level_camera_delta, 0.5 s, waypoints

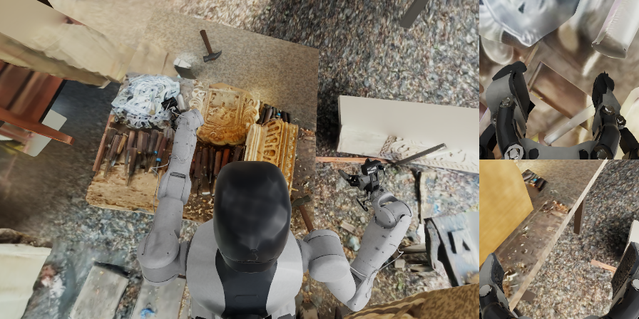R 455 1041 381, -37 28 88, 93 4 38, 120. L -313 1220 683, -41 79 46, 80 7 59, 68. Camera 1240, 0 93 36, 100 0 0

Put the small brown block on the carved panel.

L504510495500500499499
